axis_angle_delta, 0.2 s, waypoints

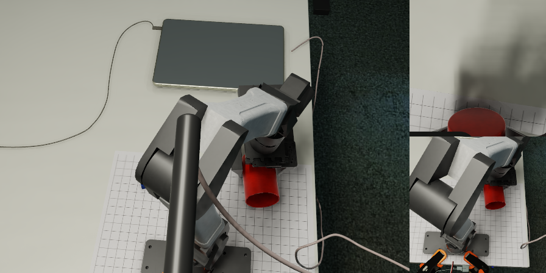R 191 -108 24, 29 7 -96, 15 -99 -3, 74. Camera -320 -43 926, 55 5 -84, 9 -100 0

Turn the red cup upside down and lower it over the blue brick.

position: -1.4 -0.5 0.7; rotation: -0.21 0.96 -0.16 16.4; gripper: 7.4
